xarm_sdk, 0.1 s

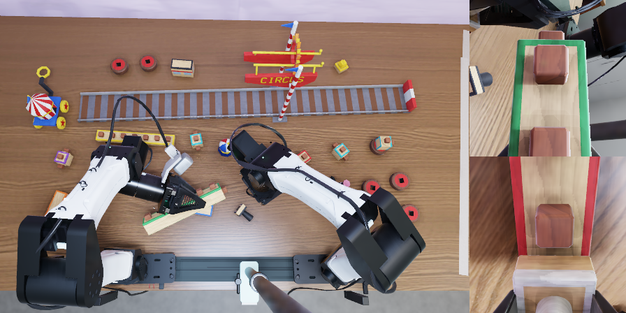R 205 -63 54, 0 2 -100, -83 -56 -1, 30. L 154 84 155, -20 -92 -34, -52 -19 83, 31. Camera 40 21 912, 28 -2 -96, 0 -100 2
right.set_servo_cartesian([205.0, -62.7, 53.8, -179.7, 1.0, -55.7])
right.set_gripper_position(269)
left.set_servo_cartesian([153.8, 84.0, 155.2, 112.2, -26.0, -22.6])
left.set_gripper_position(277)

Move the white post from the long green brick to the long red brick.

right.set_gripper_position(416)
left.set_servo_cartesian([153.7, 84.0, 155.2, 112.2, -25.9, -22.6])
left.set_gripper_position(0)
